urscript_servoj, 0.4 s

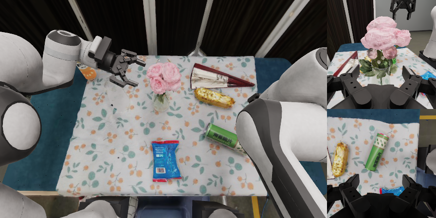R joints -1 -39 0 -153 -1 113 44, 334 -257 306, -1 -2 -100, -100 -1 1, 85. L joints 19 25 -9 -111 -61 89 94, 536 113 250, -20 -94 -27, -98 21 -1, 84. Camera 156 2 854, 37 2 -93, 6 -100 1
servoj([-0.0105, -0.6870, 0.0024, -2.6720, -0.0189, 1.9781, 0.7745]) # right
rq_move(0) # right
servoj([0.3263, 0.4288, -0.1616, -1.9355, -1.0576, 1.5507, 1.6372]) # left
rq_move(2) # left

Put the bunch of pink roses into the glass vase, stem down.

servoj([0.3476, 0.4527, -0.1490, -1.8925, -1.0380, 1.5012, 1.6196]) # left
rq_move(1) # left
